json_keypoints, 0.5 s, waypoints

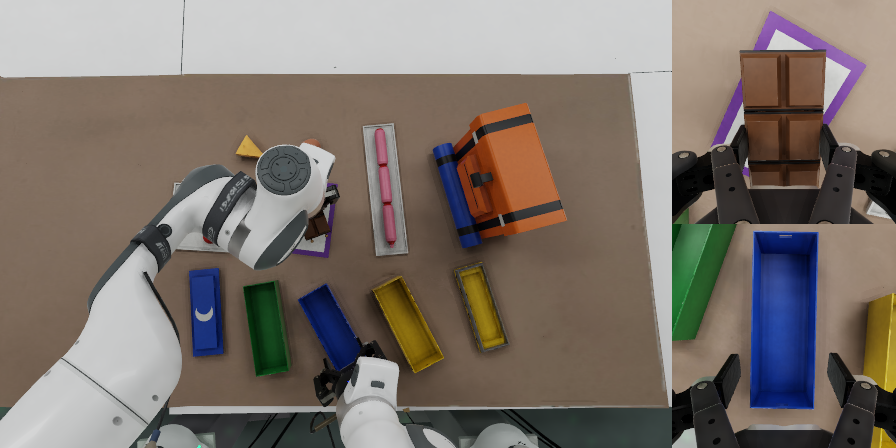R 283 -17 96, 30 18 -94, 50 -86 0, 75. L 581 56 71, 1 -1 -100, 33 -94 1, 58. Camera 450 -11 870, 12 1 -99, -1 -100 -1
{"right": {"points": [246.3, -38.6, 207.9, 258.5, 24.2, 95.7, 306.6, -58.3, 95.4]}, "left": {"points": [580.3, 57.1, 191.4, 594.1, 19.2, 71.9, 568.2, 92.7, 71.0]}}

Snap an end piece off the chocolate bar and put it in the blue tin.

{"right": {"points": [317.5, -58.7, 235.1, 324.7, 10.6, 126.2, 385.1, -64.3, 125.0]}, "left": {"points": [585.3, 49.8, 218.1, 597.0, 34.8, 98.1, 572.8, 63.9, 98.1]}}
